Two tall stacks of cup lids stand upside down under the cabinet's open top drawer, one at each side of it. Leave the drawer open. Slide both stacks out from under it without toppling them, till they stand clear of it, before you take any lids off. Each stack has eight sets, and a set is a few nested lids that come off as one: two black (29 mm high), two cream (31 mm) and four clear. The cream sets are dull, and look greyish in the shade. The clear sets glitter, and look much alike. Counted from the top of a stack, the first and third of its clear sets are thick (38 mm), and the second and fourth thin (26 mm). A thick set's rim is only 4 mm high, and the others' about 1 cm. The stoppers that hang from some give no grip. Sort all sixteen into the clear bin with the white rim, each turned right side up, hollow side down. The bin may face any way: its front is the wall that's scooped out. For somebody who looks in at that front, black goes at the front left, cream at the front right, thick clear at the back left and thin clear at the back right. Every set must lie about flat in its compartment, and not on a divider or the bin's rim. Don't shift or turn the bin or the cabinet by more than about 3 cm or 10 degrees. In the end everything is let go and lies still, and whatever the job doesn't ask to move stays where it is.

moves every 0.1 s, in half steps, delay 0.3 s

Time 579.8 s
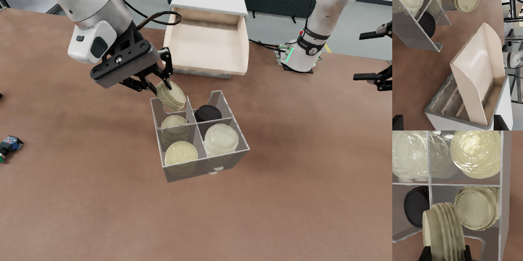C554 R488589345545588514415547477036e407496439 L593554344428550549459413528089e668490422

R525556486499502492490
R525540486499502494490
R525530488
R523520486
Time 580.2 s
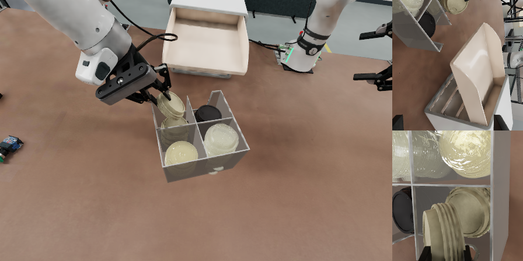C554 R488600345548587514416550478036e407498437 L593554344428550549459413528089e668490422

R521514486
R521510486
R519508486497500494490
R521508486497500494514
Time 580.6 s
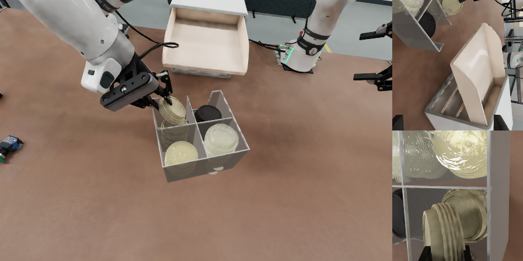C554 R488602345548587514416550478035e408499436 L593554344428550549459413528089e668490422

R521508486497500494507
R517508488500500496507
R511506489
R503496488
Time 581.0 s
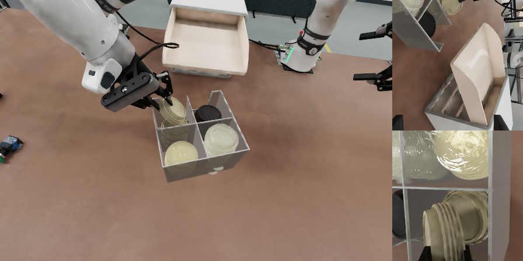C554 R489603345548586514417550478039e408500435 L593554344428550549459413528089e668490422

R499490488
R491476491
R488466497500500502500
R484440503499498510500
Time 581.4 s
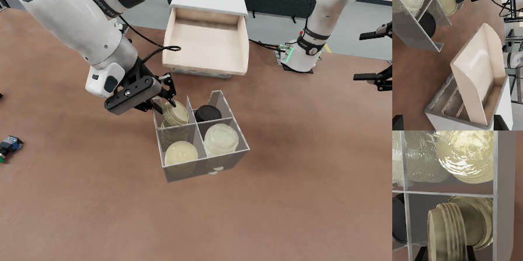C554 R490604343550586513417551478042e408501434 L593554344428550549459413528089e668490422

R481418510498498520500
R472410525496500522500
R463410538496500522500
R447414559498502520540
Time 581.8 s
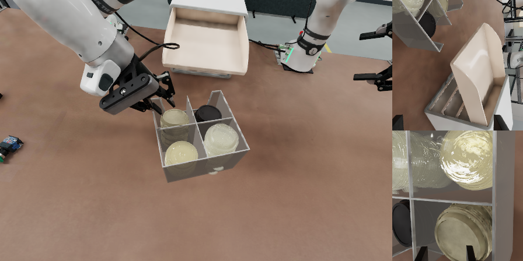C554 R490598341550586513417552477042e407500435 L593554344428550549459413528089e668490422

R433418578500502518540
R424424587500502518540
R420426592501504516534
R429442579501504514521
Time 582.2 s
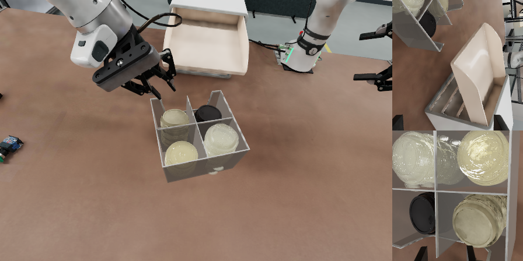C554 R489585344547587511416549475056e406494442 L593554344428550549459413528089e668490422

R440458566503506512508
R454478548503506508500
R467492535503506508500
R474500526505506506500
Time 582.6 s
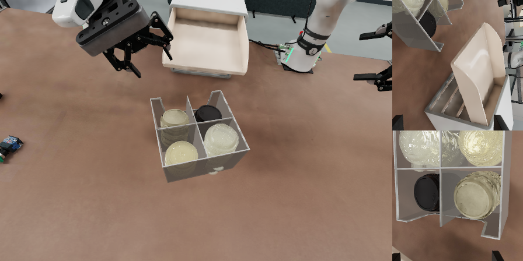C554 R482575353544589511415545474089e404486451 L593554344428550549459413528089e668490422

R478500522503506506500
R478498520503506506500
R480496518502506504500
R481494516502504504500
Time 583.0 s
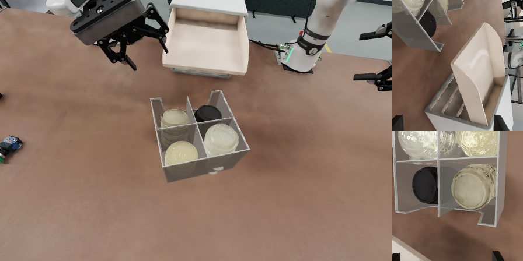C554 R481574355543590511414544474089e403484454 L593554344428550549459413528089e668490422

R487492515
R495494513
R501496508
R504500502
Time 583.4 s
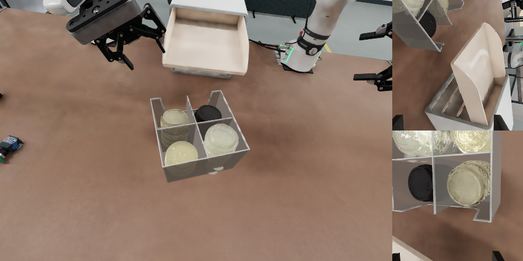C554 R478574356542590511413543476089e402483455 L593554344428550549459413528089e668490422

R504502498
R502504496
R502504496
R504504496
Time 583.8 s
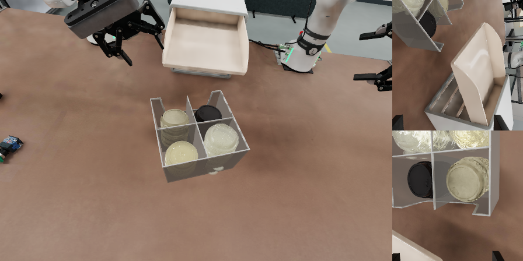C554 R478573358541590511413543477089e402483457 L593554344428550549459413528089e668490422

R504502496
R504502496
R504502496
R504502496
R504502496
R504502496
R504500496
R504498496
R504496496
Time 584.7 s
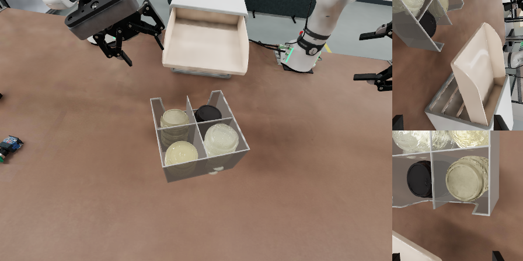C554 R478574358541590511413543477089e402483457 L593554344428550549459413528089e668490422

R504496496
R502498496
hold
hold
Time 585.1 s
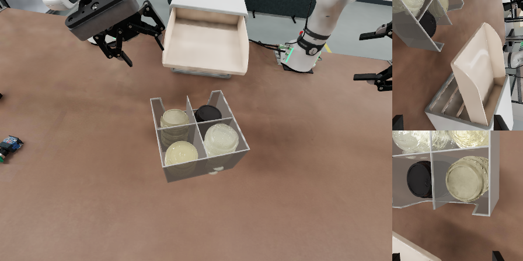C554 R478574357542590511413543477089e402483456 L593554344428550549459413528089e668490422

hold
hold
hold
hold
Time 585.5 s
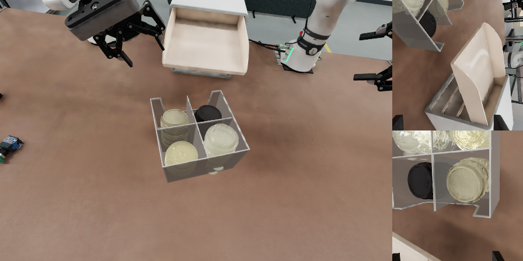C554 R478574357542590511413543477089e402483456 L593554344428550549459413528089e668490422

hold
hold
hold
hold
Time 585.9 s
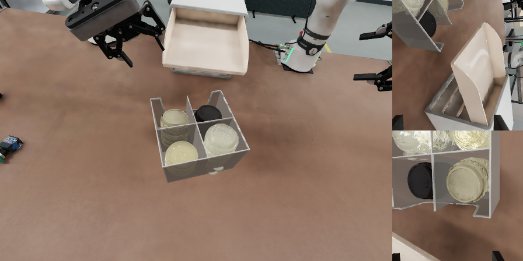C554 R478574357542590511413543477089e402483456 L593554344428550549459413528089e668490422

hold
hold
hold
hold
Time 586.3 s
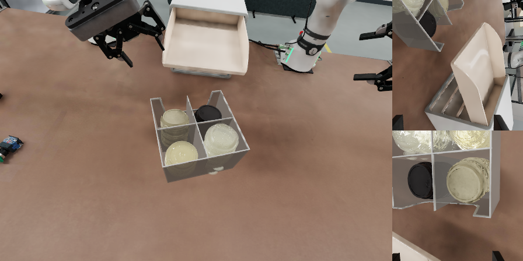C554 R478574357542590511413543476089e402483456 L593554344428550549459413528089e668490422

hold
hold
hold
hold
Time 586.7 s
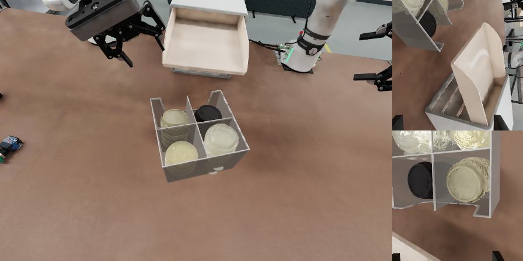C554 R478574357542590511413543476089e402483456 L593554344428550549459413528089e668490422

done
